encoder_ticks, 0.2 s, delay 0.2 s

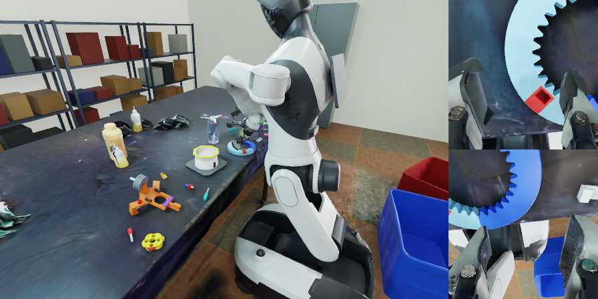R joints 27 -35 -49 -123 50 53 24, 287 -236 111, 1 1 -100, -10 -100 -1, 62. L joints 167 115 -135 -95 -118 38 49, 288 -92 64, 50 -5 -86, -10 -100 0, 63. Camera -279 985 684, 46 -75 -47, -85 -53 0
2352,1649,1487,653,2622,2653,2316,62,3952,3358,511,971,703,2476,2606,63

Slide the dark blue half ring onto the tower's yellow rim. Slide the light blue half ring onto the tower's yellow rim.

2336,1590,1446,702,2673,2600,2261,61,3952,3358,511,971,703,2476,2606,62
